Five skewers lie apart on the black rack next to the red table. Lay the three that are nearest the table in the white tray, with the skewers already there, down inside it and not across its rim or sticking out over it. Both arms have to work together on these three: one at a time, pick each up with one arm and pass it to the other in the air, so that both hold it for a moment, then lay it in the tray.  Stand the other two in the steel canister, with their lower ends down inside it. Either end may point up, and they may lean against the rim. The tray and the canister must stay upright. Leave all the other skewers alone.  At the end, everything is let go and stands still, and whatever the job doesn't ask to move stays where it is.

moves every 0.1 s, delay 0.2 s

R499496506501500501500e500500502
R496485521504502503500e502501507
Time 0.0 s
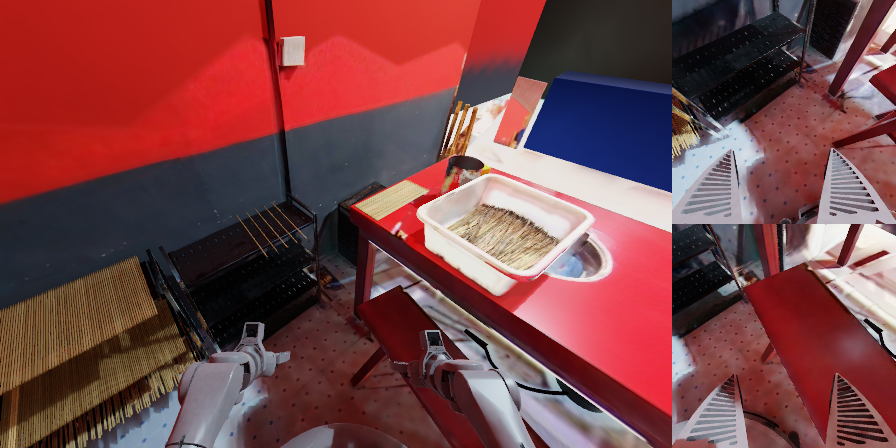C538 R557712346494587549600503505119e552606230 L447709350497585553600502503118e439606230 E500539

R492467542507504506500e504502514
R490448560511504508500e506503522
R488431573514505510500e507503527
R484416578515505512500e509502532
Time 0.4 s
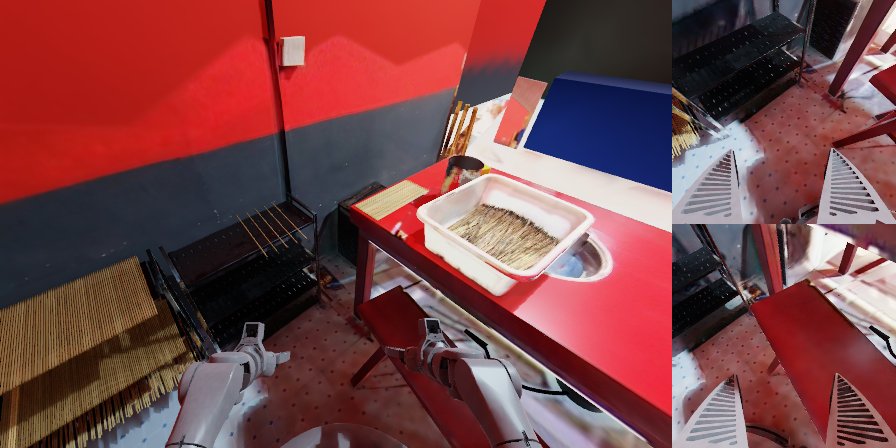C538 R554703357490583554599510502119e553606233 L447709350497585553600502503118e439606230 E500539

R481402579516503514500e510501536
R479392576517501514500e510499537
R478386568518500514500e510497537
R478384556517499513500e509496535
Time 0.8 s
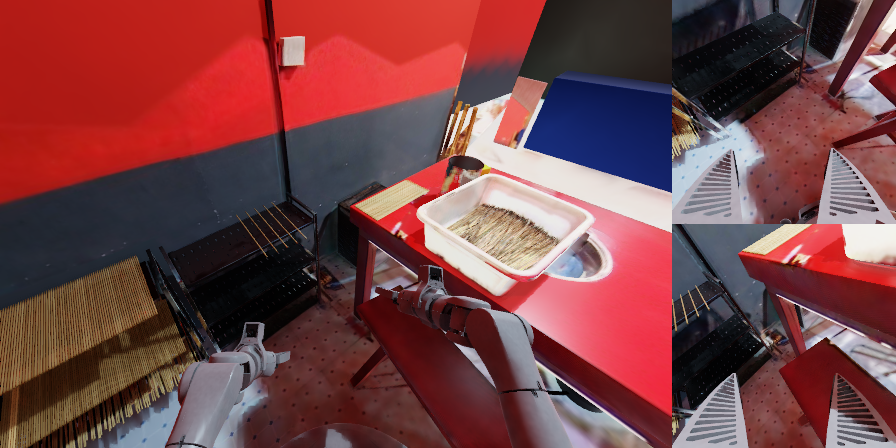C538 R545669386479567571596529501119e556607245 L447709350497585553600502503118e439606230 E500539

R479388544515498512500e509495533
R480398532513497510500e508494530
R484414521511497508500e507494525
R488435513509497506500e506495518
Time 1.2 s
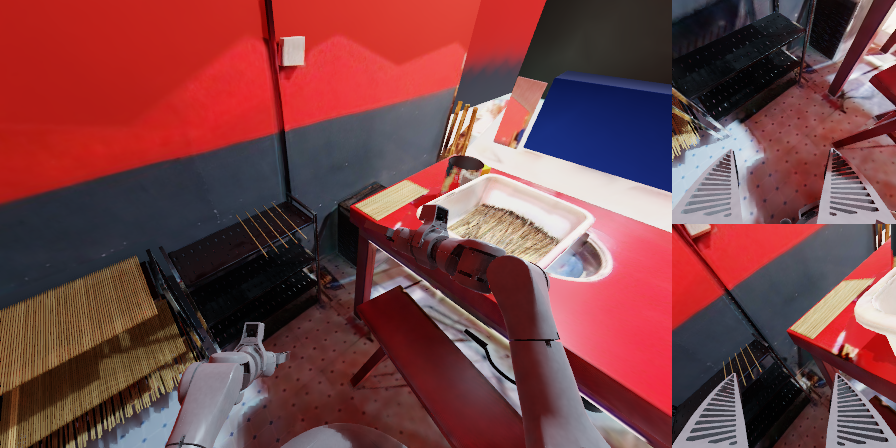C538 R533619408464543583587548513119e559605259 L447709350497585553600502503118e439606230 E500539

R493461507506498503500e504497511
R499484503e502499505
R501495501
R501498501
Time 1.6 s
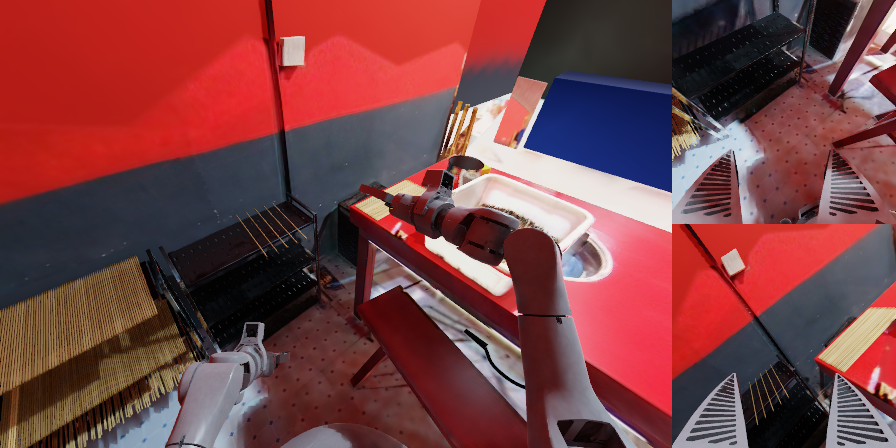C538 R529602411460533585584551520119e561604264 L447709350497585553600502503118e439606230 E500539

R501498501
R501499501
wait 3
L502498505501499500500e501500502
L507492518504497499500e504501506
L516483536508494497500e509502511
L520473551512491496500e514503517
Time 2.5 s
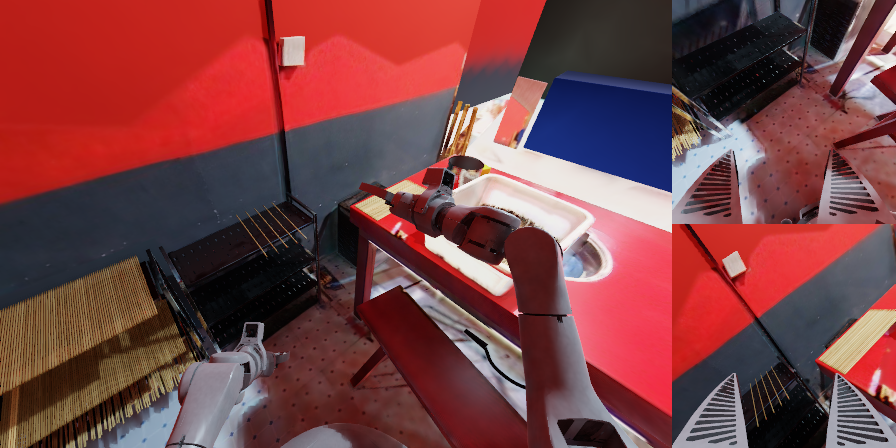C538 R529601411460533585584551520119e561604265 L447708352496584554600502505118e440606231 E500539

L523465560514487495500e517503521
L522459562514483493500e520502525
L520456559513479491500e522501528
L517457551511477490500e523499529
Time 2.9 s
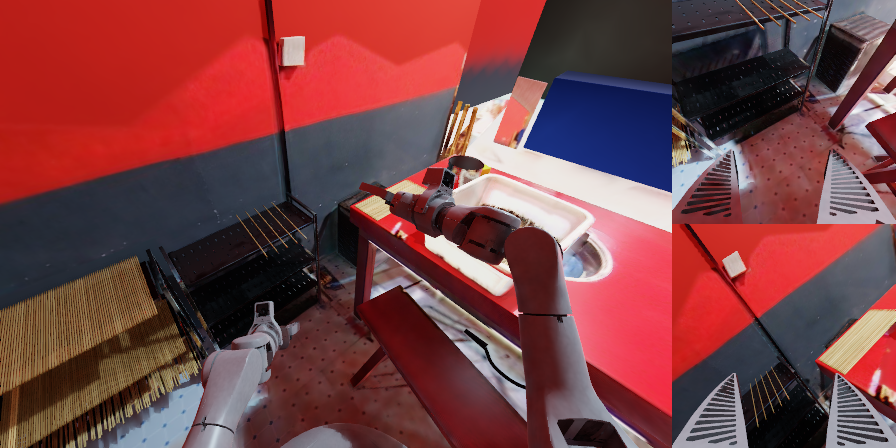C538 R529601411460533585584551520119e561604265 L454698370491575565598495520118e444607237 E500539

L515461540508476489500e523498529
L515468528505476487500e522496528
L516476518502477487500e521495527
L516484508499479488500e519494525
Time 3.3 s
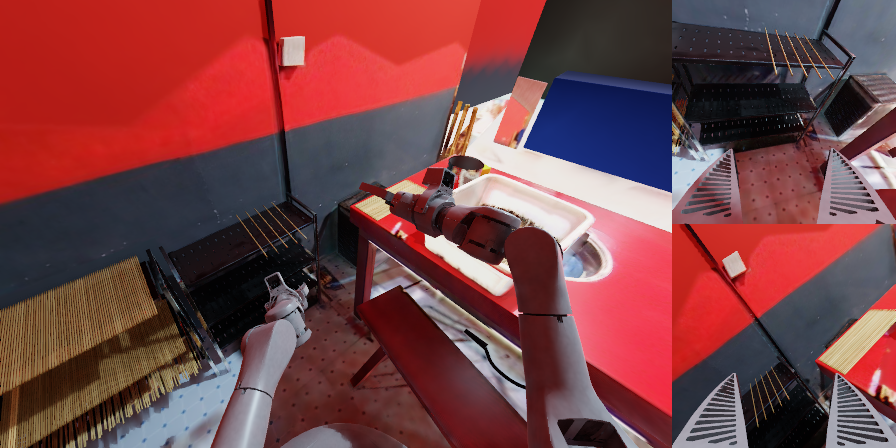C538 R529601411460533585584551520119e561604265 L460681388477569569582475552118e454606248 E500539

L518489502497483489500e516494521
L516493499497488491500e512495515
L511496500499493494500e507497509
L505498501500497498500e503499504
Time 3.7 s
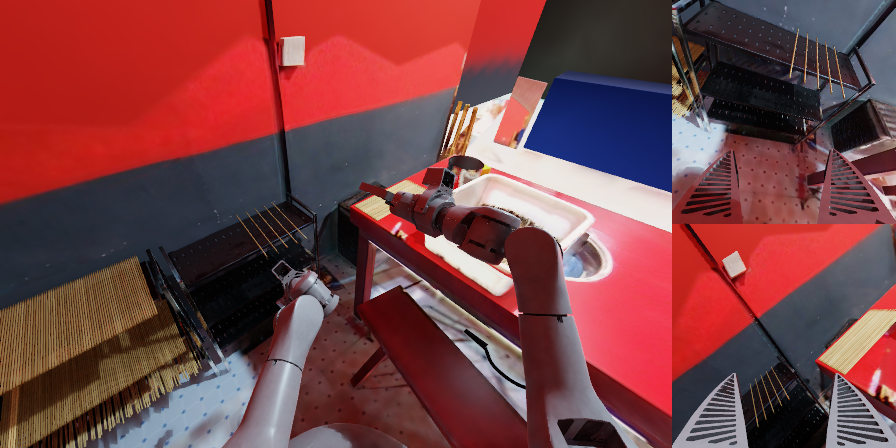C538 R529601411460533585584551520119e561604265 L466677389471575560562467571118e460605256 E500539

L502500501
hold
hold
hold
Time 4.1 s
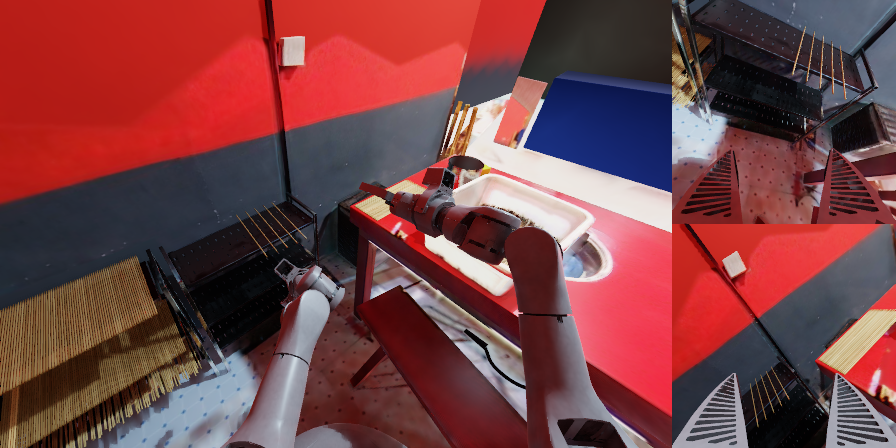C538 R529601411460533585584551520119e561604265 L467677389471575559559466573118e461604258 E500539

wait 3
B504503498
B507506496
B511509494
B515512493
B517513492
B517514492
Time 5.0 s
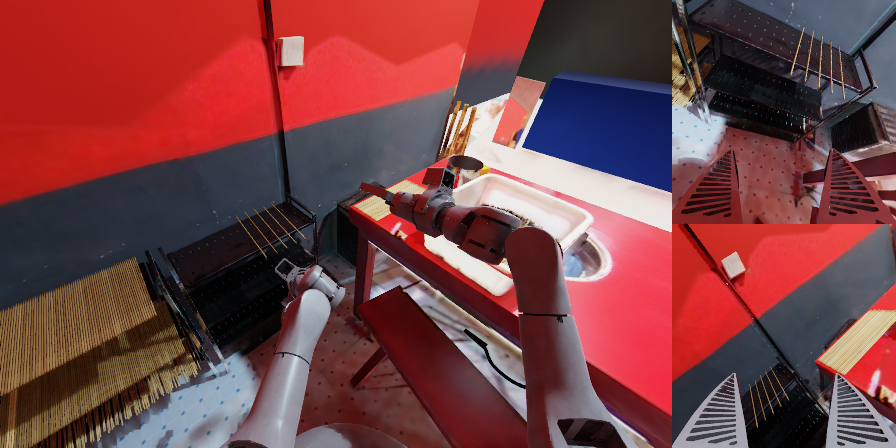C538 R529601411460533586584551520119e561604265 L467677389471575559559466573118e461604258 E500539

B518514492
B517514492
B518514492
B518514492
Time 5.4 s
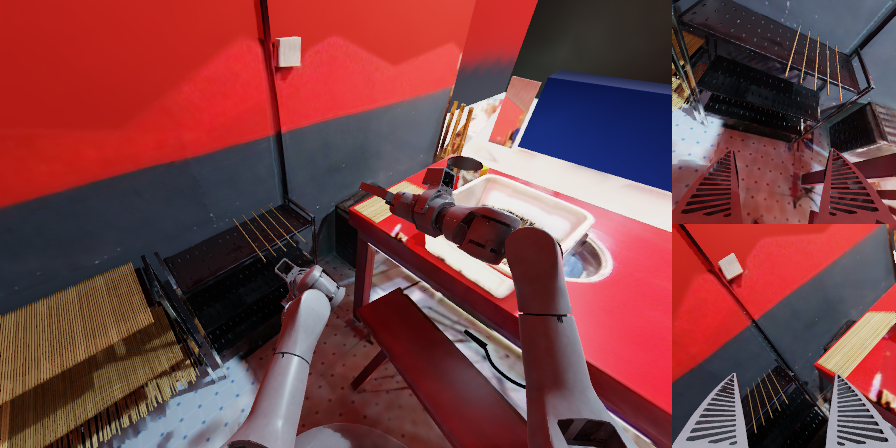C540 R530606409461533586584551519119e560608262 L468682388472575559560466572118e460609257 E500539

B518514492
B518515492
B517515492
B517515492
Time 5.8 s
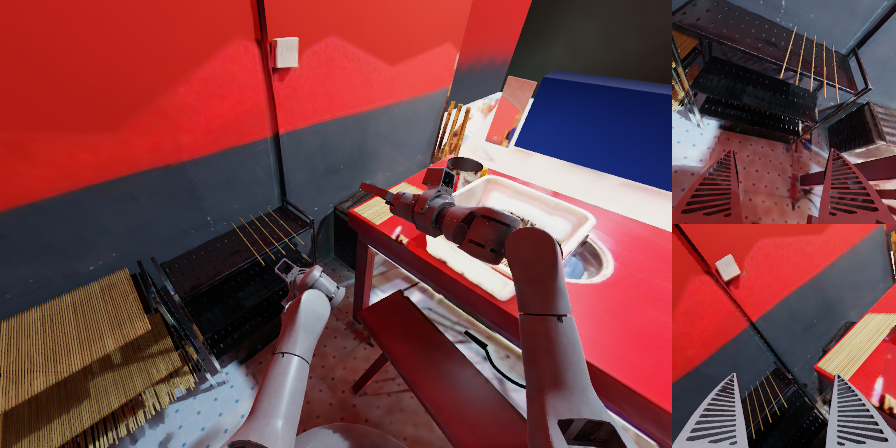C539 R529599409461533586584551518119e558601262 L467675388472575560561466572118e458602257 E500539

B517514492
B518514492
B518514492
B518514492
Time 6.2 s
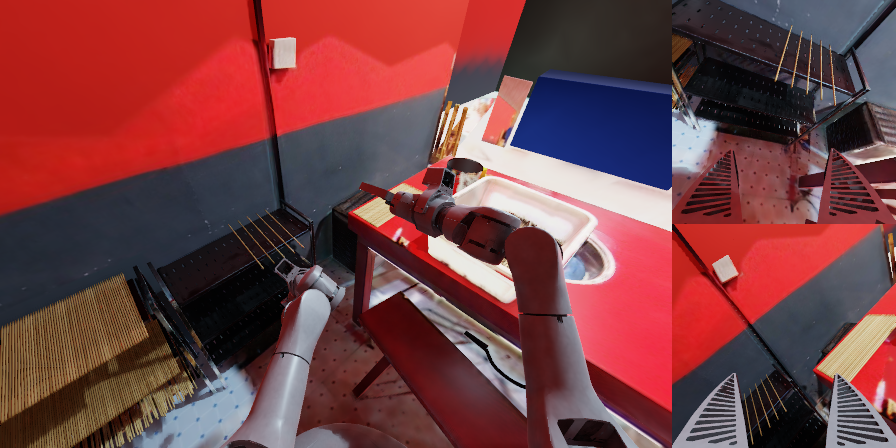C539 R531602409460533585584551520119e563605263 L469678387471575559559466573118e463605256 E500539

B518515492
B518515492
B518515492
B517514492
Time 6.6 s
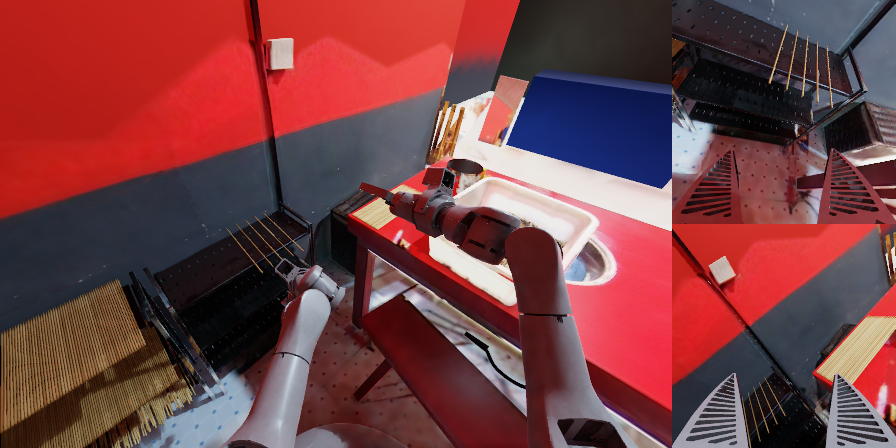C539 R530602408461533586584551519119e560605261 L468678387472575559560466572118e460605256 E500539

B517514492
B517514492
B517514492
B518514492
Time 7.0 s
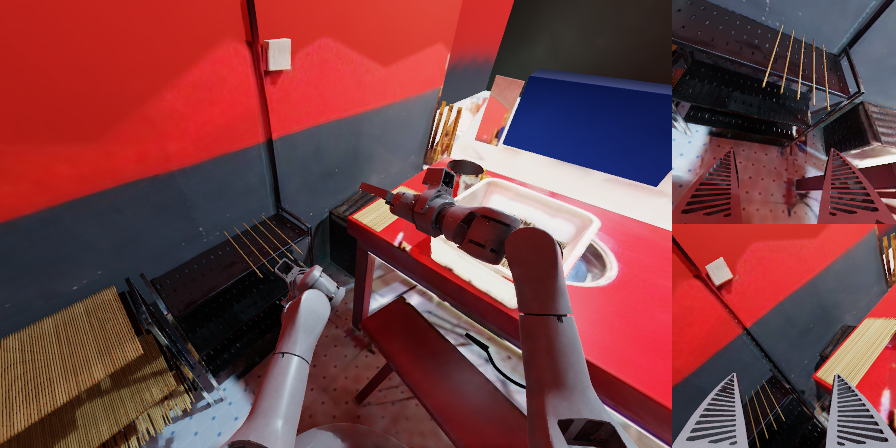C539 R528599411461533586584551519119e559601264 L466675390472575559560466572118e459602259 E500539

B518515492
B518515492
B518515492
B518515492
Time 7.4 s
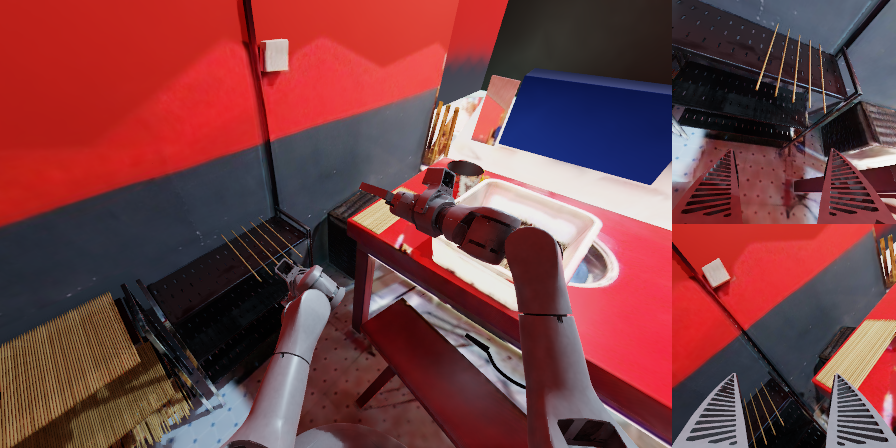C539 R531602409460533586584551519119e562604262 L469677388472575559560466572118e462605256 E500539

B517514492
B517514492
B517514492
B517514492
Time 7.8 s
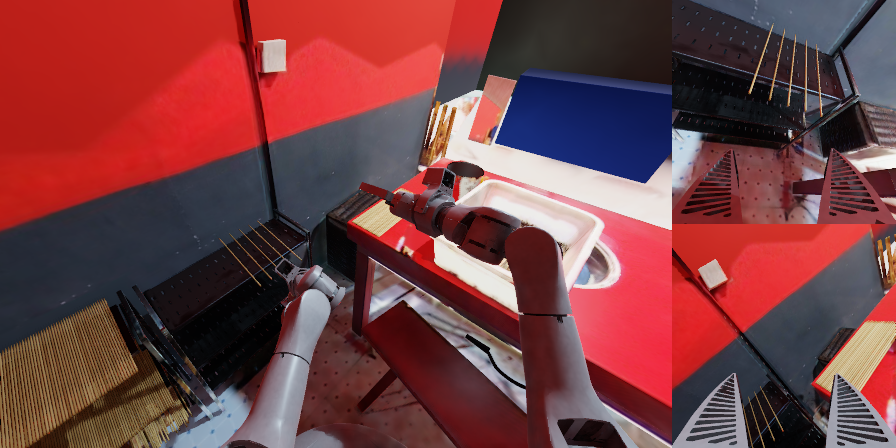C539 R533604409462533586584551518119e561606262 L471680388472575560561466572118e462607257 E500539

B518515492
B518515492
B518515492
B518515492
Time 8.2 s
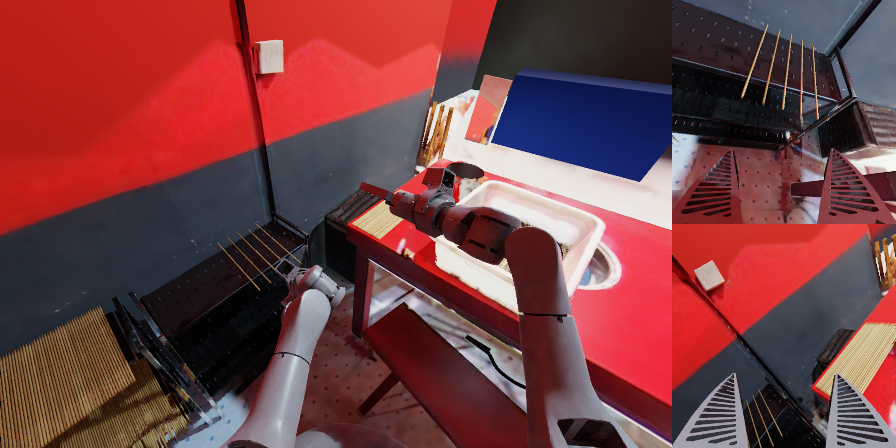C539 R534604409461533586584551519119e564607262 L472680387472575559560466572118e464607256 E500539

B517514492
B517514492
B517514492
B517515491
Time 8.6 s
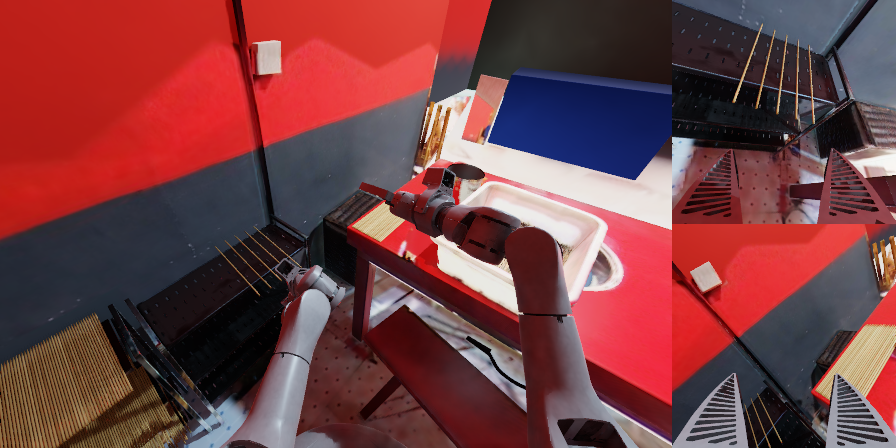C539 R532601410460533586584551519119e562603264 L470677389472575559560466572118e462604258 E500539

B518515491
B518515491
B518515492
B517515492
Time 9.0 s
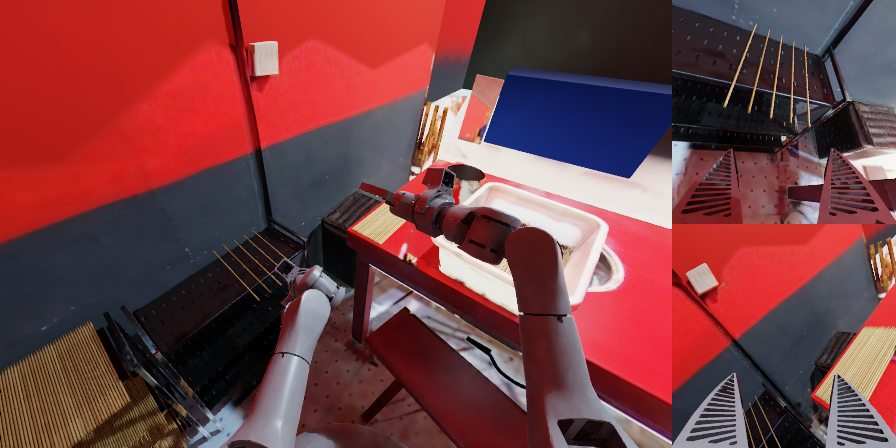C539 R526602407462533586584551518119e555604260 L464677387473575560561466572118e455605256 E500539

B517515492
B517515492
B517515492
B517515492
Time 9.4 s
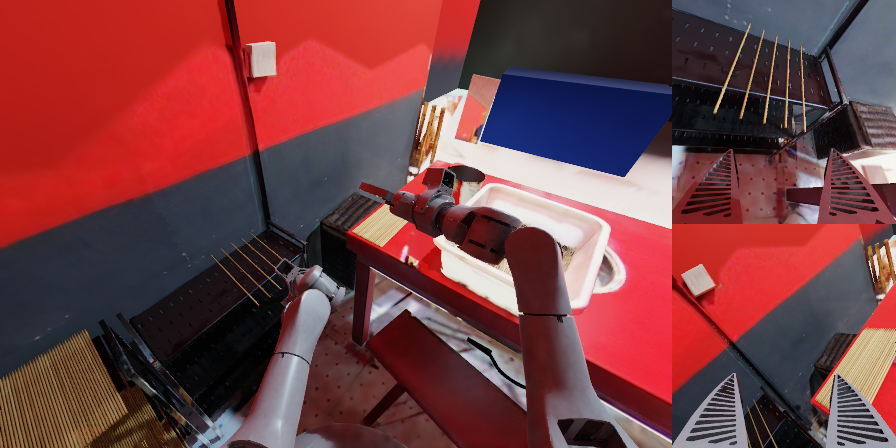C539 R532601411462533586584551518119e561604263 L470677390473575560561466571118e461604259 E500539

B517515491
B518515492
B518515492
B518515492
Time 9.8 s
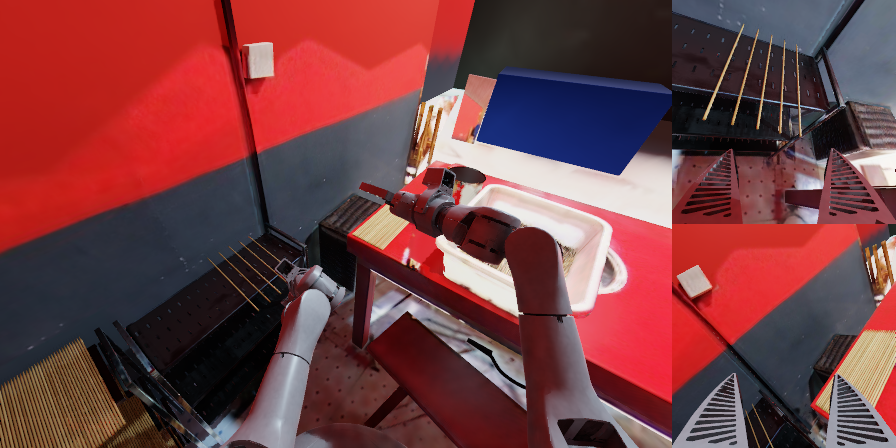C539 R528596411461533586584551519119e558599264 L466672389472575559560466572118e458599258 E500539

B518514492
B517514492
B517514492
B517515492
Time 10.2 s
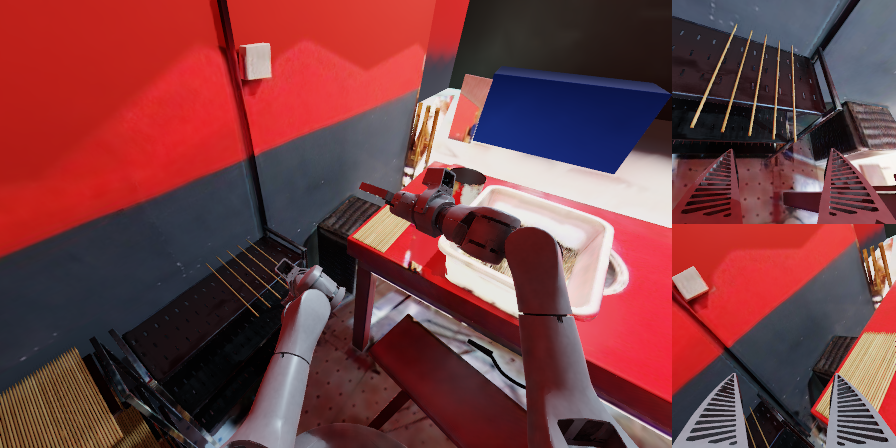C538 R531602412460533586584551519119e563604265 L470677390472575559560466572118e463605259 E500539

B517515492
B517515492
B517515492
B514511494
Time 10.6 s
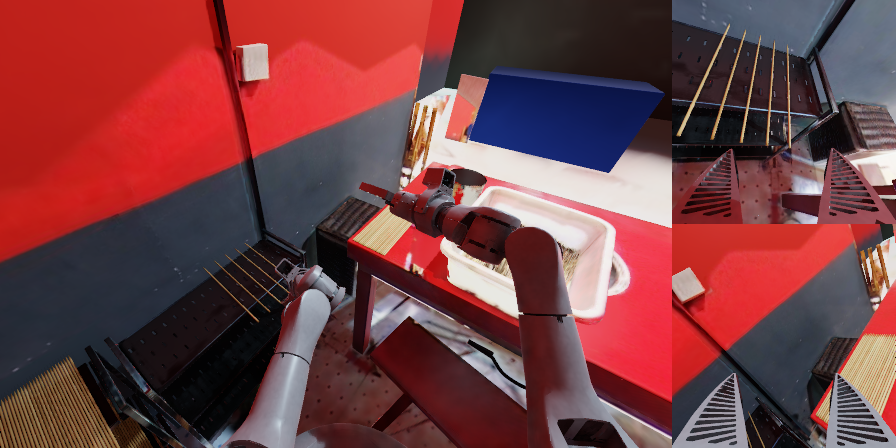C538 R531603410460533586584551519119e562605264 L469678389472575559560466572118e462605258 E500539

B510508496
B506505498
hold
hold
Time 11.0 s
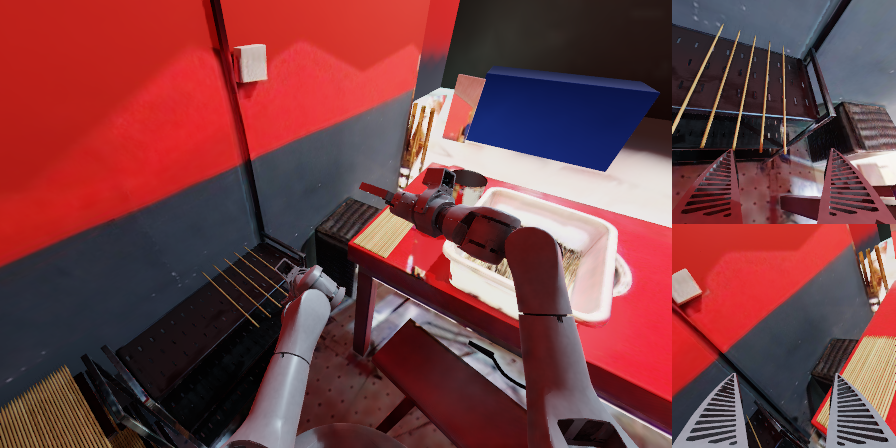C539 R533601410462533586584551518119e561603263 L470676390473575560561466571118e461603258 E500539

hold
hold
R505499502499500500460 L499504504500500500460
R510499505499500500460 L498509508500500499460
R512499506500500499460 L496510511500500499460
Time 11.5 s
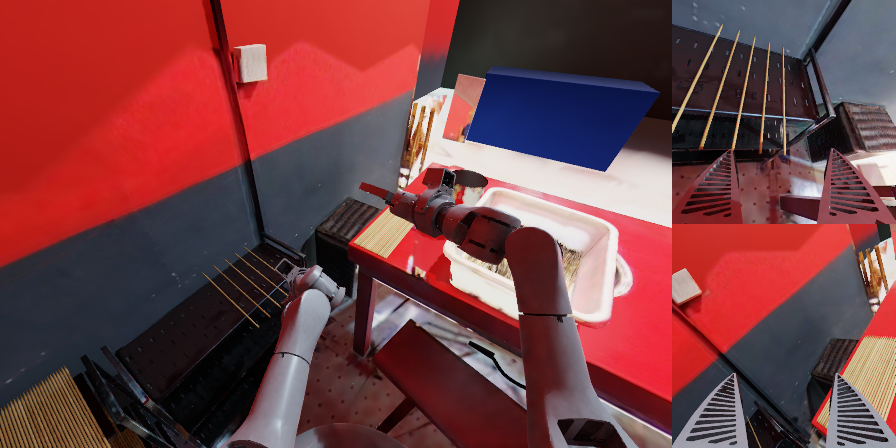C539 R533600410462533586584551517100e561603263 L471677390473576560561466571099e461603259 E500539

R511499506500500500460 L497510511500500500460
R512499506500500500460 L497510511500500500460
R506500503500500500483 L497506508500500500482e490498511
R506500503 L497506508e489498512
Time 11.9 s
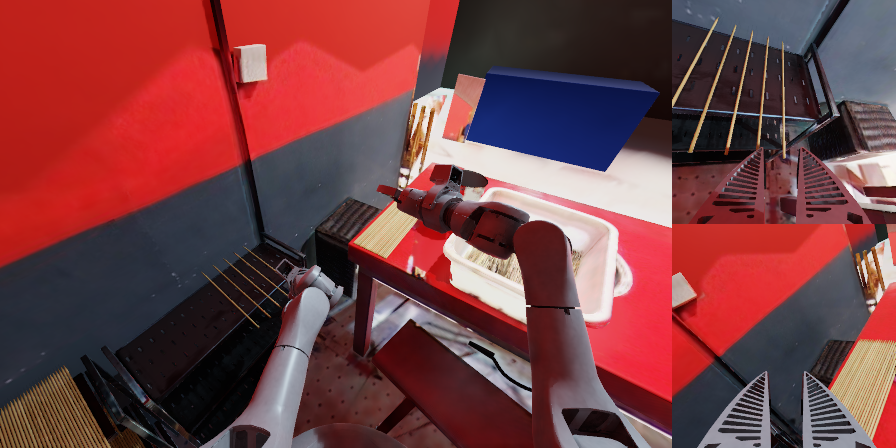C539 R538600412462533587584551517035e563602265 L470681393473576559561466571035e460602263 E500539

R509500505e513498505 L494509509
R512499506e516497506 L496510511
R514499507 L497510511
R512499506 L497510511
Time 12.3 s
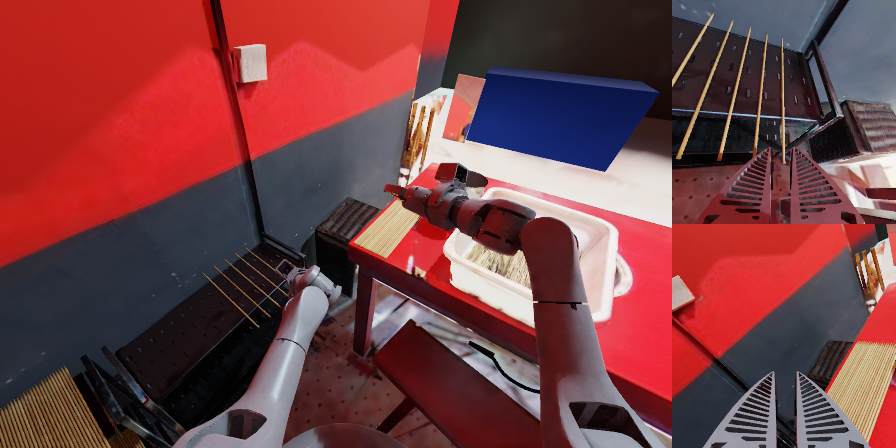C539 R542600414462533586584551517024e567601267 L469685396473576559562466571024e457601268 E500539

R507498504 L498506508
R506499504 L497506508
R509499505 L496509509e492494515
R511499505 L496511510e491492518
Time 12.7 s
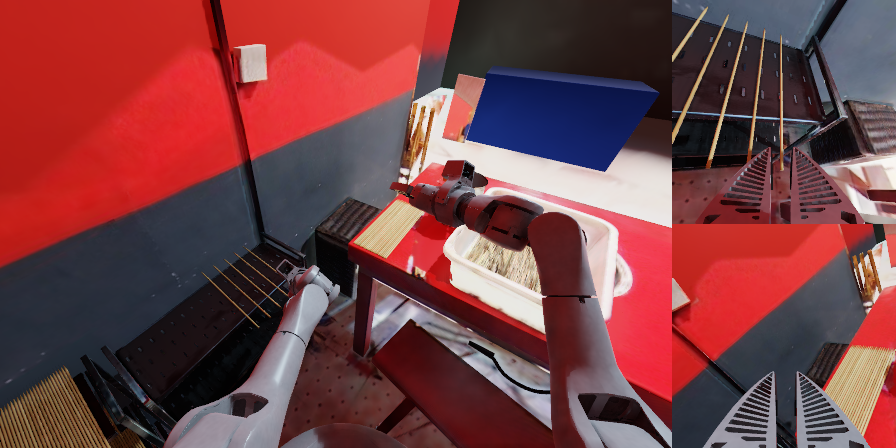C539 R546599416463533587584551517024e570600269 L468688399473576559562466571024e457599273 E500539

R510499505 L492510511
R510499505 L494509511
R508499504e512496505 L497507509
R504500502e509498503 L498503505501499499476
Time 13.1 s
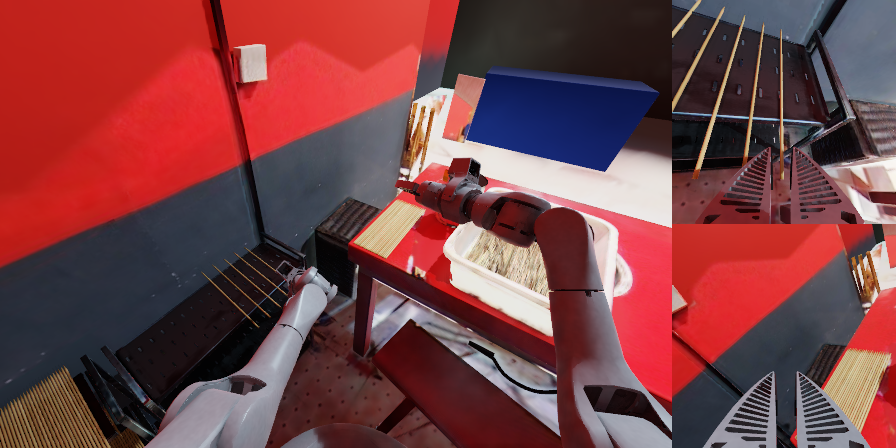C539 R550599418463533587584551517024e572599271 L467692402473576559562466571024e455597278 E500539

R502501501 L500500502501499499476
L501500501500500499493
hold
hold
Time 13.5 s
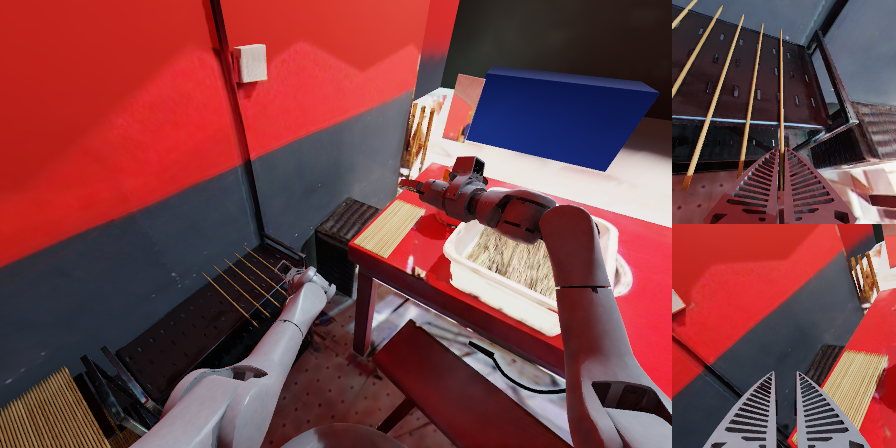C539 R552598419463533587584551517024e574598271 L466693404473575560561466571004e455595281 E500539

hold
R499496500 L502496498
R499492500 L504490497
R499489500 L505489494
R500488500 L506489494
R500492500 L504494495e495502497
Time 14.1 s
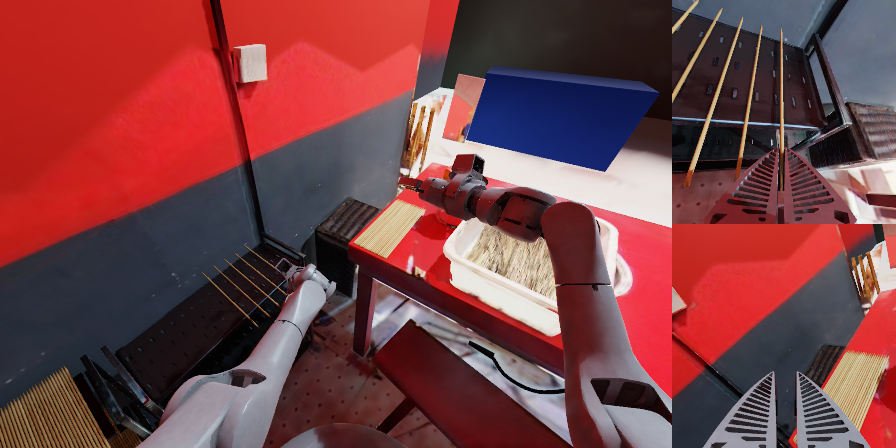C539 R551596419463534586584551517024e574598272 L467690404473576560561465571004e455596279 E500539

R500492500e507497504 L504493496e495502498
R501490500e509496505 L498489496
R502488501 L503487495
R501488500 L505489494
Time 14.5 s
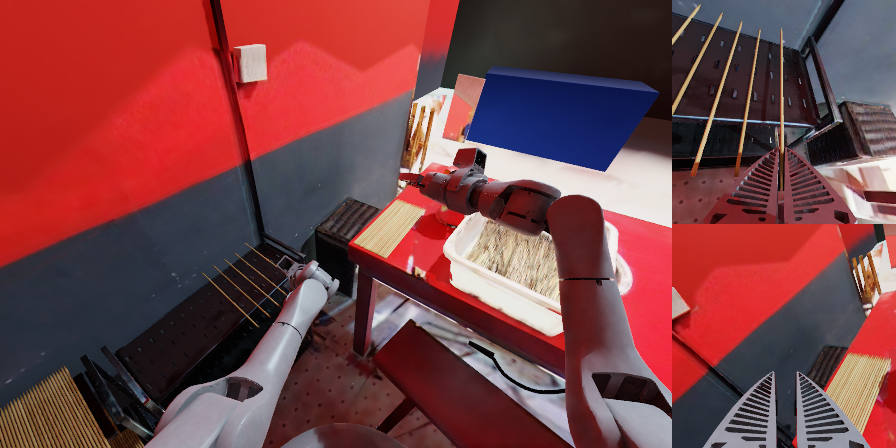C539 R551593419462533586584551517024e575597274 L468685402473576560561465571004e454597277 E500539

R500492500 L503494496
R500496500 L501499498
Re506499501 L501501498
Re506499501
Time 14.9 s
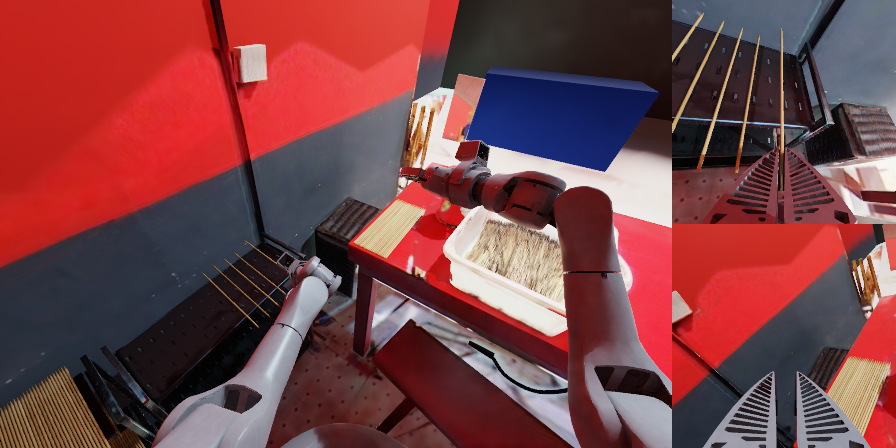C539 R551590419463533586584551517024e576596275 L470682401474576560561465571004e454598275 E500539

R502501500
R501503500
R501503500
hold
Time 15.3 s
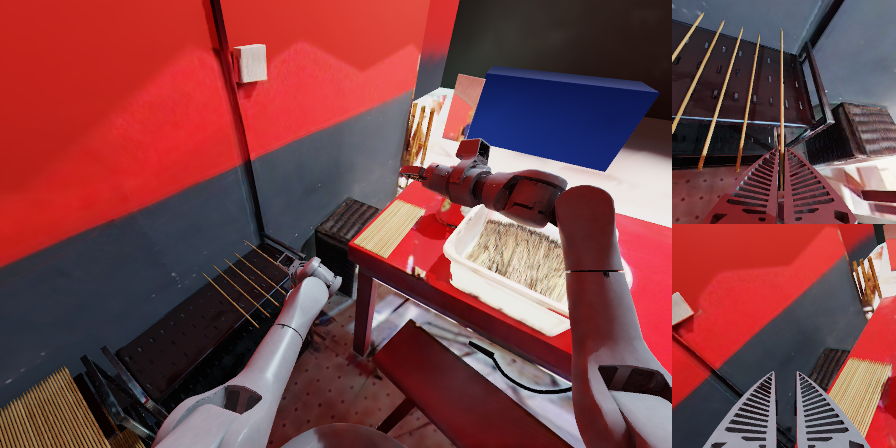C539 R551589419462533587584551517024e577596275 L470682401474576560561465571004e454598275 E500539

hold
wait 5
L500500499e499502497
L501499496502501498497e497506487
L502497490505503497497e493512472
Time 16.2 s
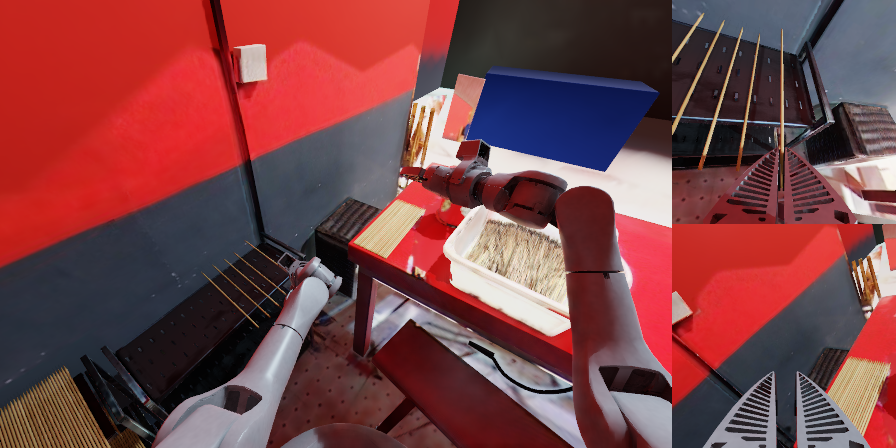C539 R552589419463533587584551517024e577596275 L470682401473576560561465571004e453599272 E500539

L501495484507505496497e489516460
L501492479507506496497e487515454
L501489476507506496497e487512453
L502487476506506496497e488509455
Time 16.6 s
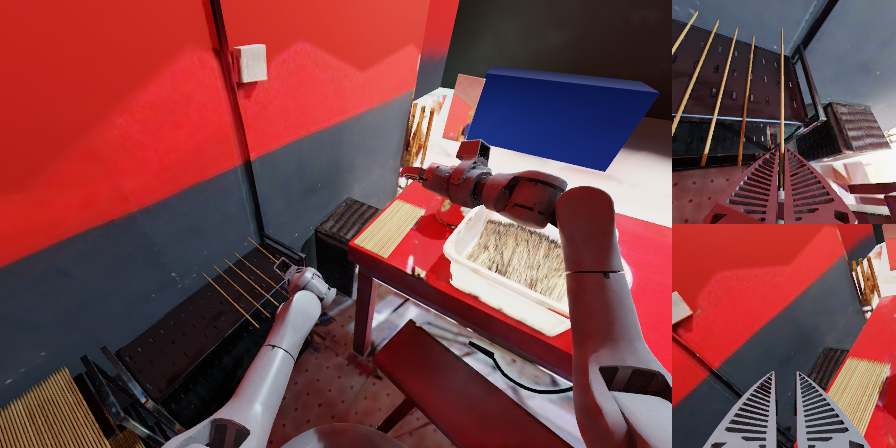C539 R552589419463533587584551517024e577596275 L471679397480572567563457565004e451603263 E500539

L502488478505505497497e490506463
L502492485503504498497e493503476
L502498492e497501489
L501500498
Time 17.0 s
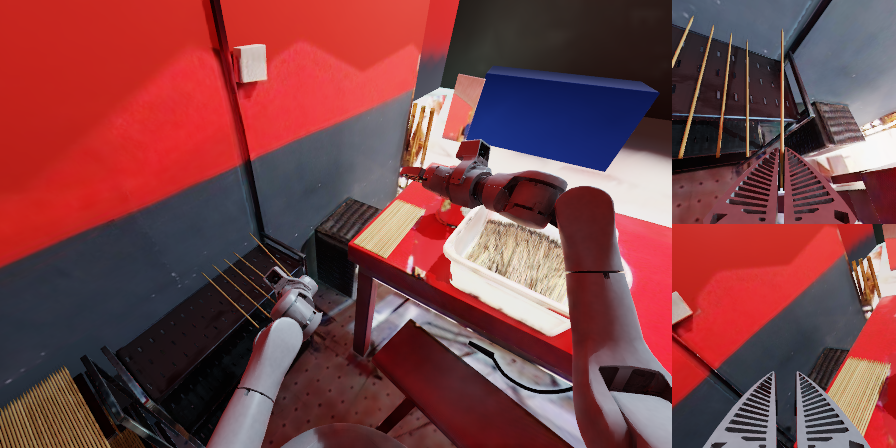C539 R551589419463533587584551517024e577596275 L472673389489566574566449555004e447606248 E500539

hold
hold
hold
L512493502501502498497e501500500
L544474503503509496497e503500500
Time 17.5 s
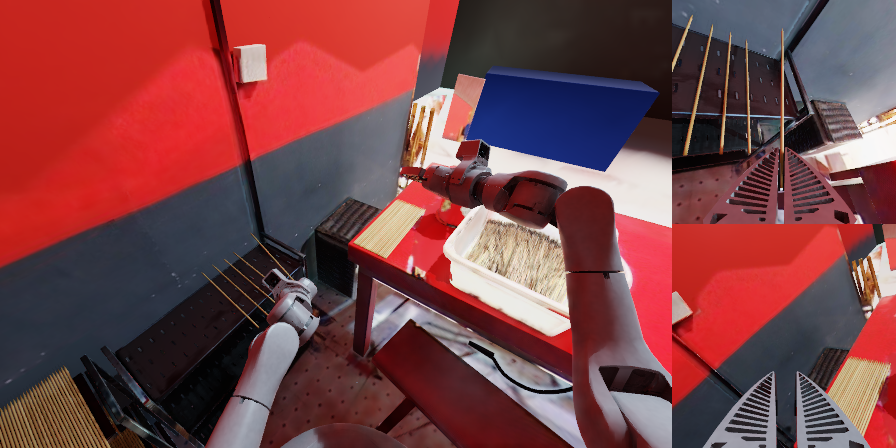C539 R551589419463533587584551517024e577596275 L472673388489566574566449555004e447606246 E500539

L584448501506519494497e505500499
L612426491508526493497e507500498
L623411476510530493497e508500497
L619405460512530493497e508500497
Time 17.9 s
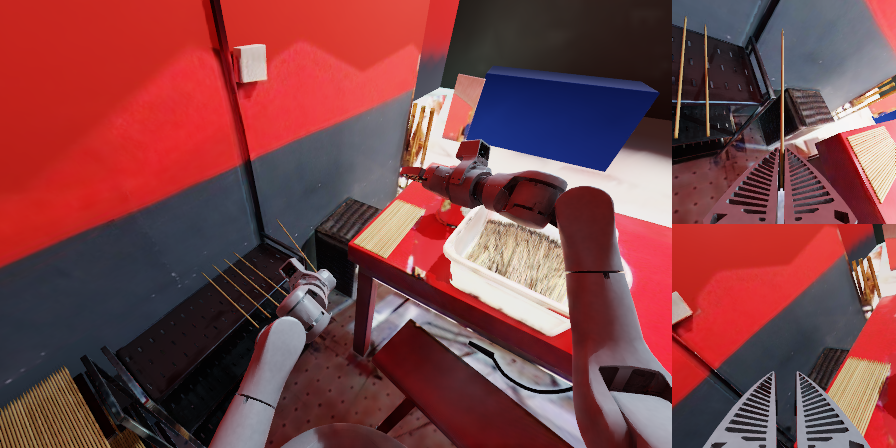C539 R551589419463533587584551517024e577596275 L502654387513560579573441534004e448606245 E500539

L603410451512528494497e507500496
L577427452509522496497e506500497
L545454466506514497497e504500499
L517481486503505499497e501500499
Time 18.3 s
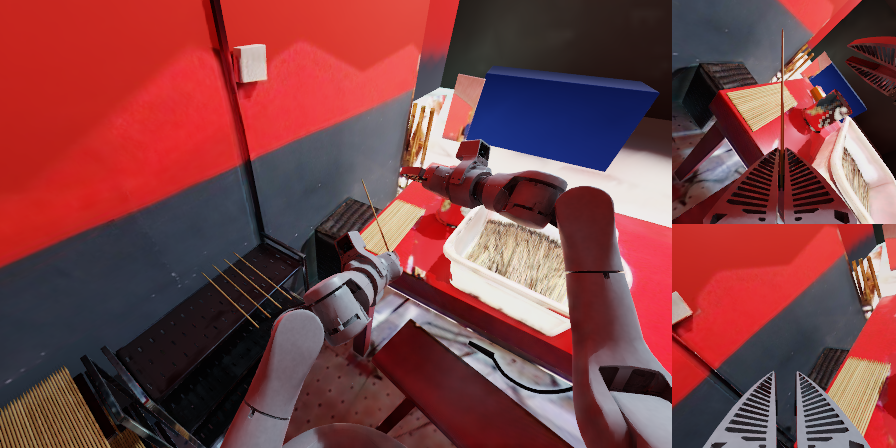C539 R551589419462533587584551517024e577596275 L545618369548546575573432495004e451606244 E500539

L504497496
hold
L498500502
L498500502
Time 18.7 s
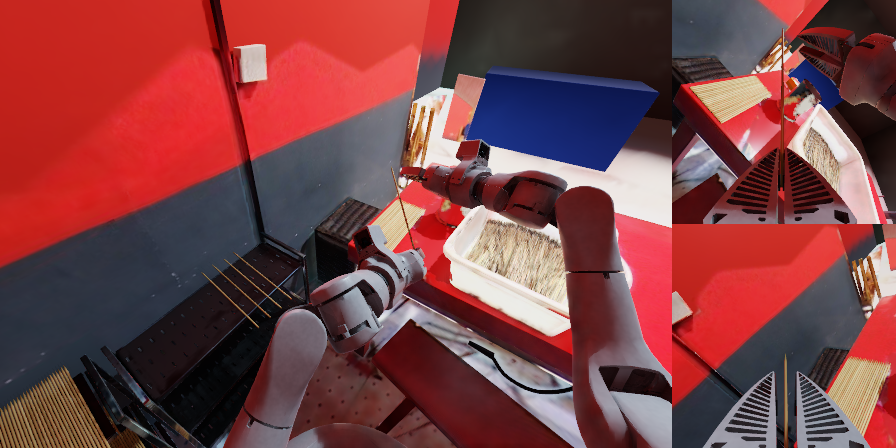C539 R551589419462533587584551517024e577596275 L549614365552544573572431489004e451606244 E500539

L498500502
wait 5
R493511503499500499500e497502498
R479532506500499498500e493506490
R477536506e492508487
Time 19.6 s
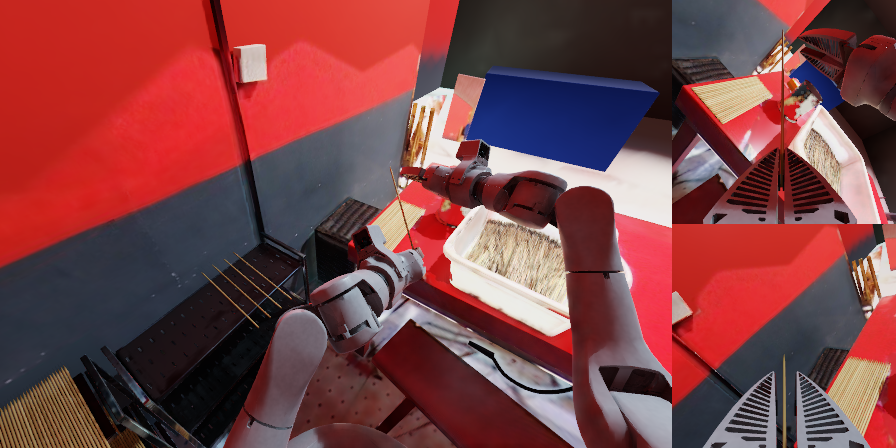C539 R551590419462534586584551517024e577596275 L549614365552544574572431490004e451606244 E500539

R489521502e496505492
R499505501
hold
hold
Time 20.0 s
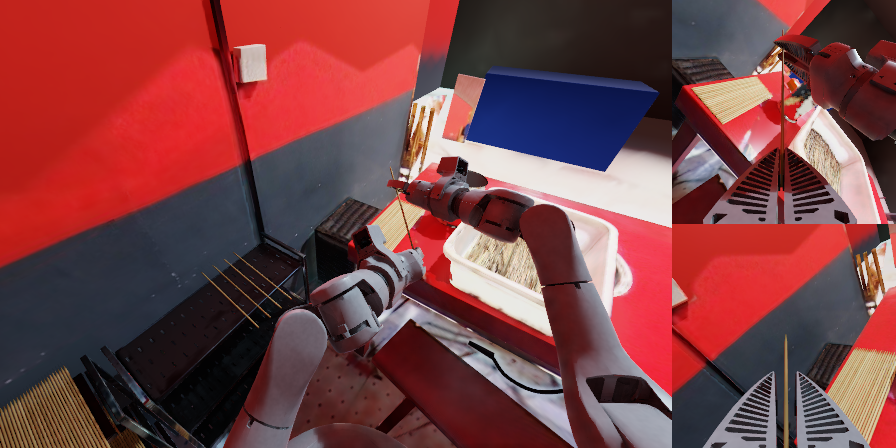C539 R544600421462534586585550518024e575598272 L549614365552544574572431490004e451606244 E500539

hold
R501501501500500499476
R501500500500500499476
R501500500500500500494
hold
